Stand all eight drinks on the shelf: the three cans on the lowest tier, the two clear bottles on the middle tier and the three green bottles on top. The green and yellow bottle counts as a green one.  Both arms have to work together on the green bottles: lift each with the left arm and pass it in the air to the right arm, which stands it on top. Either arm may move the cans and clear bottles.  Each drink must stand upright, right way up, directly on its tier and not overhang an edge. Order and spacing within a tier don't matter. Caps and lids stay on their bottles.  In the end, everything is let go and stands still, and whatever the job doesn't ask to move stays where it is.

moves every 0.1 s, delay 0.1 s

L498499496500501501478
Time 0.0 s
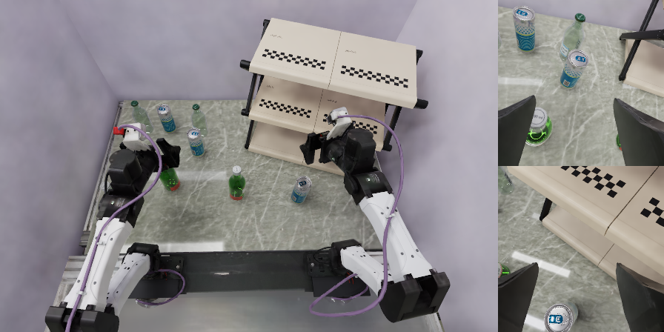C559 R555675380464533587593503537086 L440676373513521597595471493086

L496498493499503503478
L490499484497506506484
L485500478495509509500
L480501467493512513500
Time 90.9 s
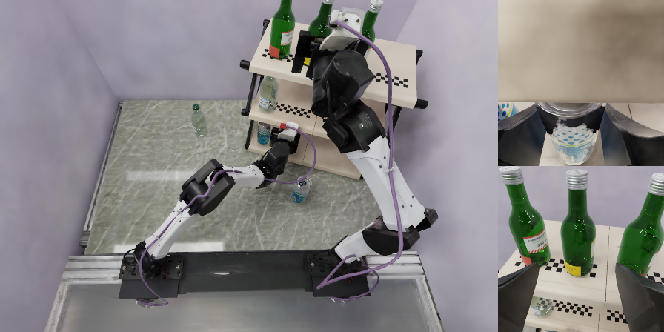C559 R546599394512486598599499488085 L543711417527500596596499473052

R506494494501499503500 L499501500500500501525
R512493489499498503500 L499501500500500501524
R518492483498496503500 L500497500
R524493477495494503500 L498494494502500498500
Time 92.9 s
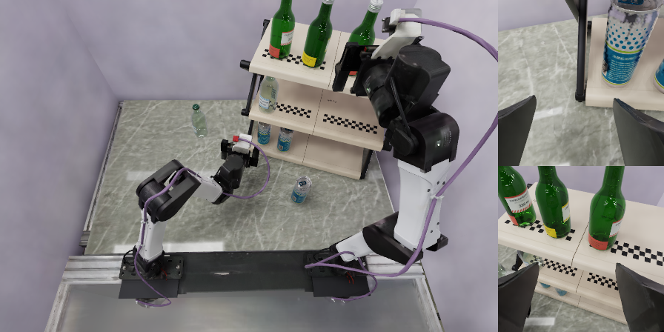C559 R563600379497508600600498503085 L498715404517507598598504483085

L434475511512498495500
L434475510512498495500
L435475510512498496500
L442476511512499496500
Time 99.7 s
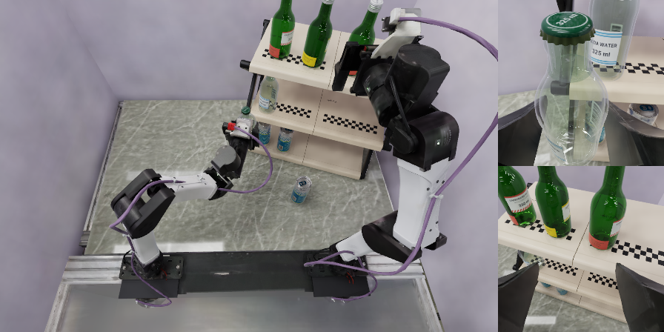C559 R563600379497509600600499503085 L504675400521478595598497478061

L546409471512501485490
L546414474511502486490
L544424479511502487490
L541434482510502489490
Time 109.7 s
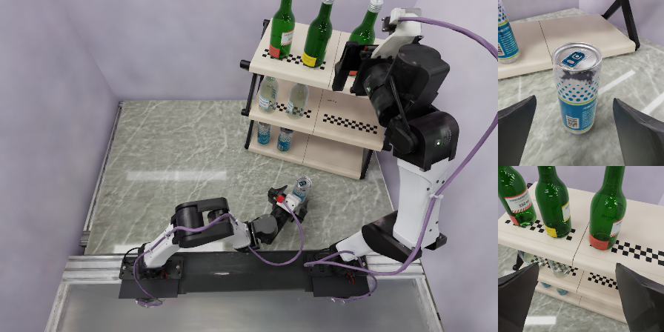C559 R563600379497508600600499503085 L548716355557491582582499443085

L522516523
L518513517
L513512512
L506510506500501500460
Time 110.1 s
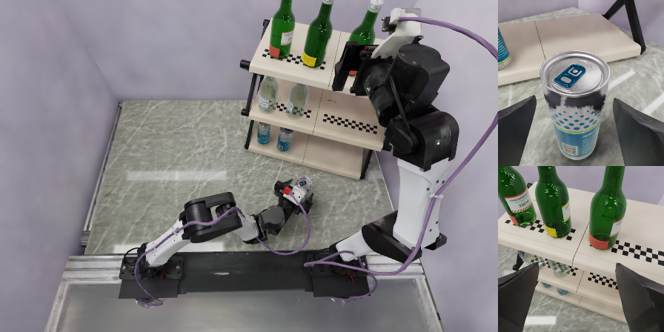C559 R563600379497508600600499503085 L554718362558491581581499442085

L502506502500500500460
L500505501500500500460
L500505501500500500460
L500505501500500500460
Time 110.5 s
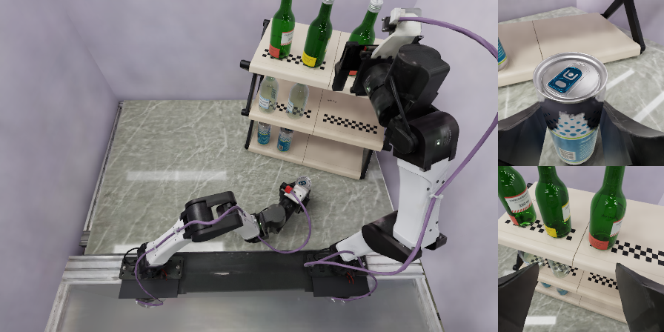C559 R563600379497508600600499503085 L555719362558491581581499441053

L500504502500499499460
L500504502
L500504502
L502501502501500497490
L505497503501501495490
L506480503502501491490
L507462503503500488490
L505449504503499488490
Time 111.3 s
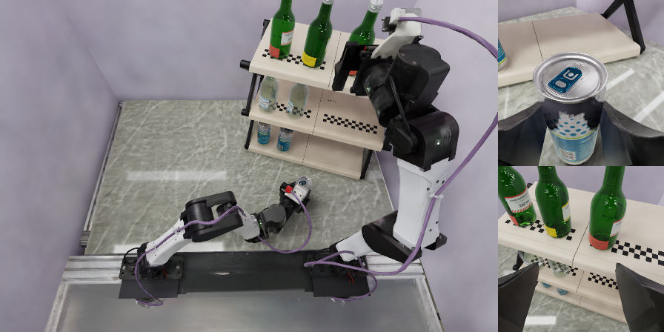C559 R563600379497508600600499503085 L555719363558491581581499441053

L504436506503498487490
L502433517504492488490
L501431528505486487490
L500436546507479486490
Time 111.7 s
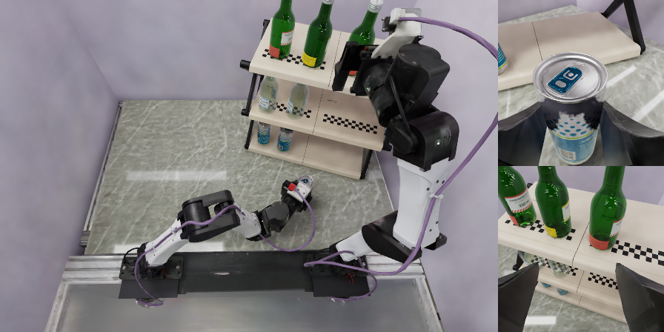C559 R563600379497508600600499503085 L556715364557493582582500442053

L496448558507475488490
L495464562507474490490
L496484560506475494490
L502497553506483497490
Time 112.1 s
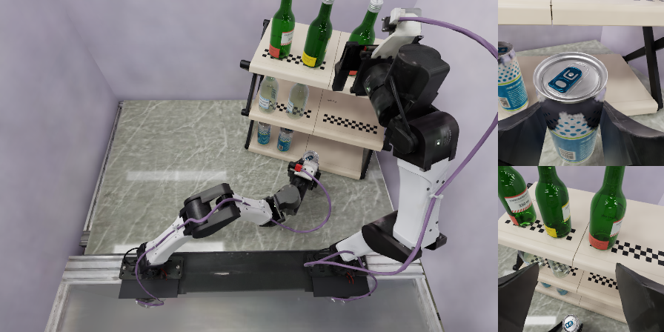C559 R563600379497508600600499503085 L558700377541483590590493457053

L508497548508491498490
L511490546509497496490
L512483546510499494490
L513481541510501494490
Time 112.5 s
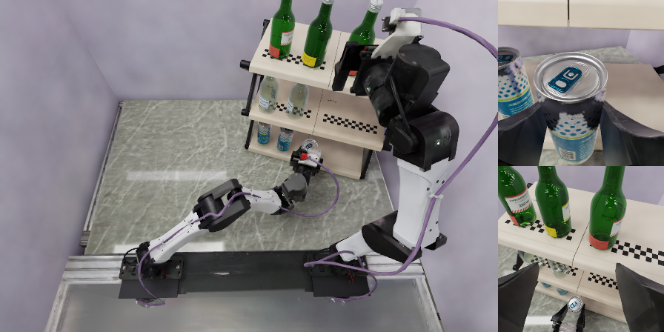C559 R563600379497508600600499503085 L560704395526480594596496472053

L513483534509503494490
L512494524507503497490
L512501518505504498490
L510510512503503500490
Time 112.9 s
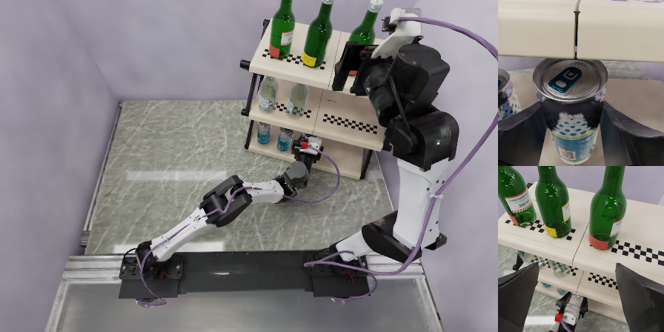C559 R563600379497508600600499503085 L562705407525476594596495473053

L508515508502503501490
L505510506499502500490
L503502506498502499490
L503496508494501499490
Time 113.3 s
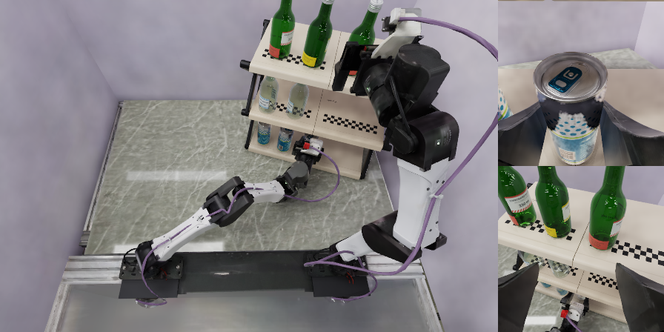C559 R563600379497508600600499503085 L564711409527479594596499472053

L503493511492501499490
L503493511491501500490
L503492510491501500490
L501497506493501501490
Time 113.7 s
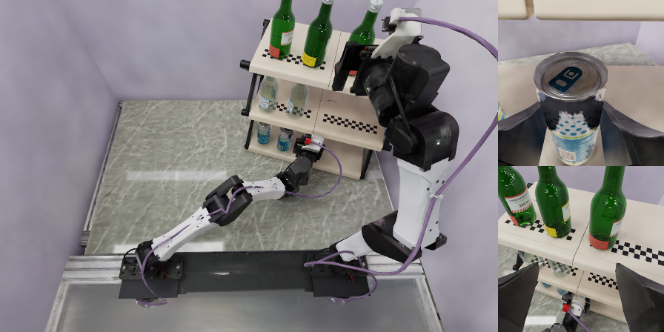C559 R563600379497508600600499503085 L565711411527486595596499472053

L499502503495500502490
L499501501497500502490
hold
hold
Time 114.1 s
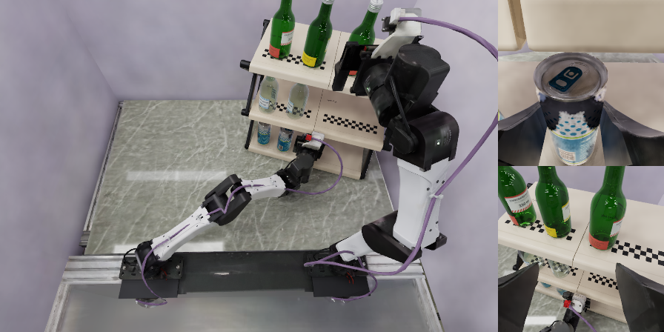C559 R563600379497508600600499503085 L565712412527489596596498472053

hold
L499500500499500502525
L499501500499500502525
L499500501499500501524
L499495500
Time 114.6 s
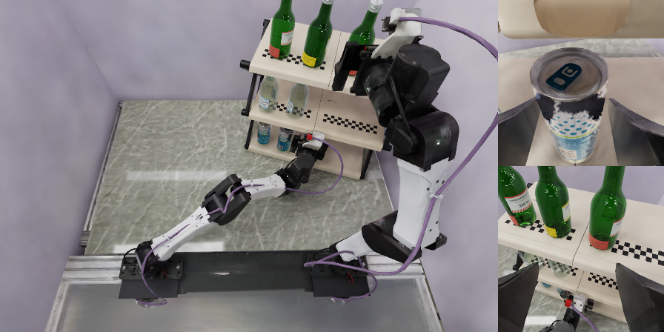C559 R563600379497508600600499503085 L565714412528493596596501472075

L499492501502500497500
L499489501503500496500
L499489501503500496500
L499489501503500496500
L499489501503500496500
L498489497503500496500
L498490492502500496500
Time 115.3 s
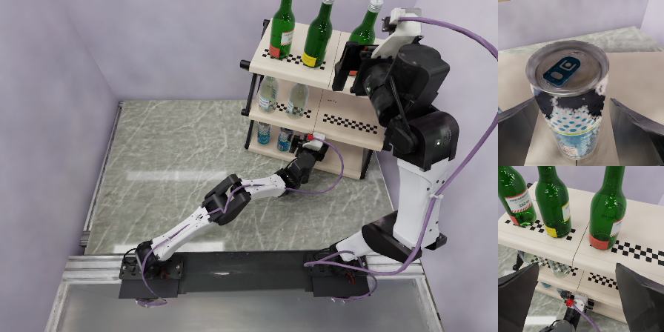C559 R563600379497508600600499503085 L565715412528494596596502472077

L495489485502500496500
L495482479503500495500
L493474471504500494500
L493469465505500493500
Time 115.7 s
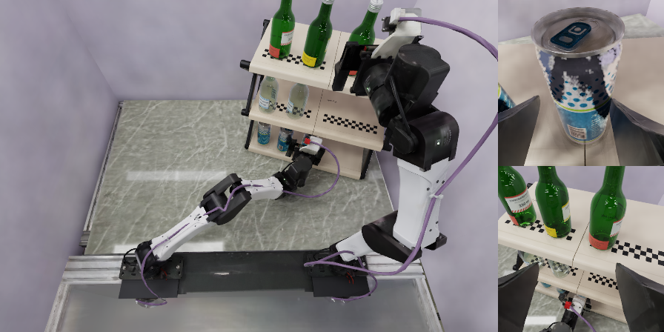C559 R563600379497508600600499503085 L562719410528497596596505472077

L491468456504500493500
L490469451504499493500
L488471453504498493509
L487472456504498493509
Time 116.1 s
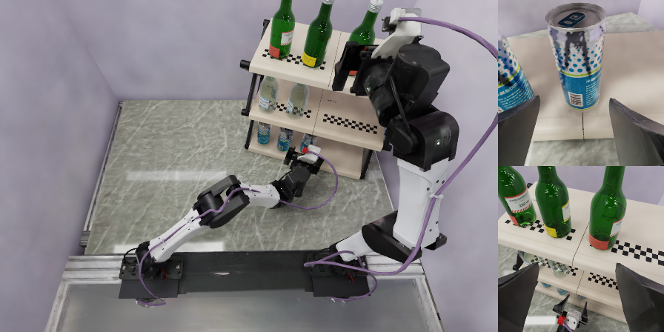C559 R563600379497508600600499503085 L559716397530497595595504470078

L488475464504498494507
L488479471504497495500
L491481481503497495500
L493484486503497496500
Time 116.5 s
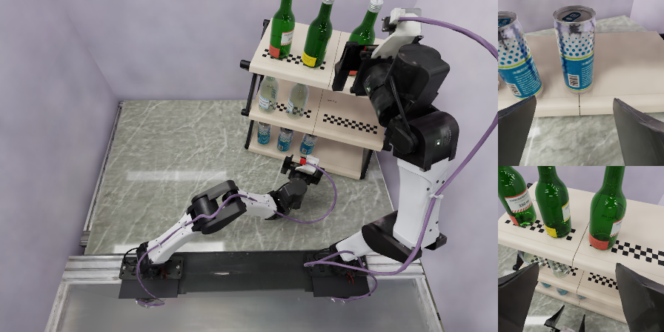C559 R563600379497508600600499503085 L557712387530495595595503470085

L496487493502498496500
L499487499502498496500
L501488499502499496500
L501488499502499496500
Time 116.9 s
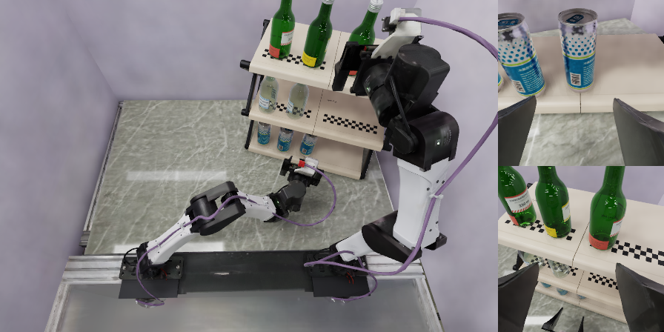C559 R563600379497508600600499503085 L555711385529494596596501471085

L501488498502499496500
L501488498502499496500
L501488499502499496500
L501488499502499496500
L502488498502499496500
L502488498502499496500
L502488498502499496500
L501488499502499496500
L502488498502499496500
L502488498502499496500
L502488498502499496500
L501488498502499496500
L501488499502499496500
L501489499502499497500
L501490499502499497500
L501490499502499497500
L501490499502499497500
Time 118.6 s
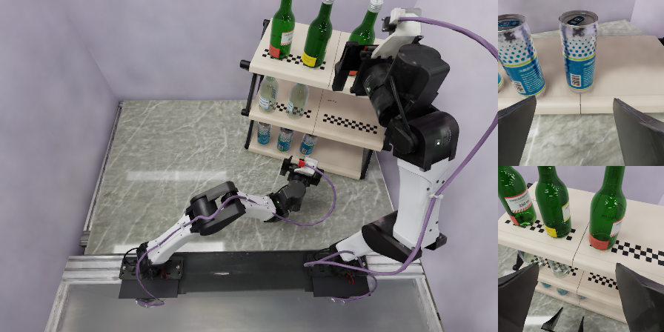C559 R563600379497508600600499503085 L555710385529493596596501471085

L501490499
L501491499
L502491499
L501492499
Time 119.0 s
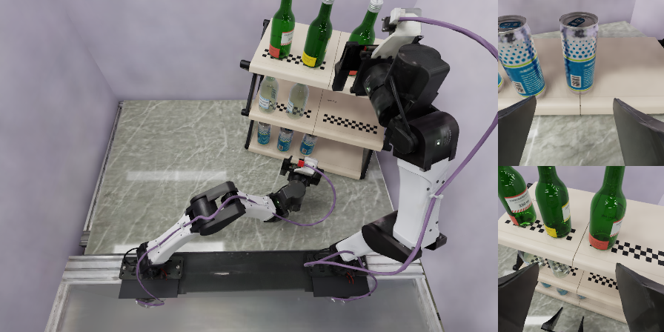C559 R563600379497508600600499503085 L555710385528493596596500471085

done
